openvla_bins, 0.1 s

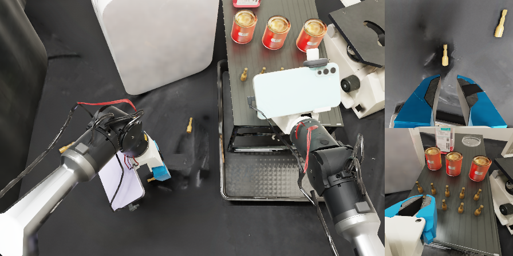R 168 -90 771, -11 -52 85, 99 -9 8, 5. L -75 95 854, 14 29 95, -39 -86 32, 25. Camera 886, 2 -40 -92

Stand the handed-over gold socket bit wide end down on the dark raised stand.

128 128 128 128 128 128 0 128 128 128 128 128 128 46
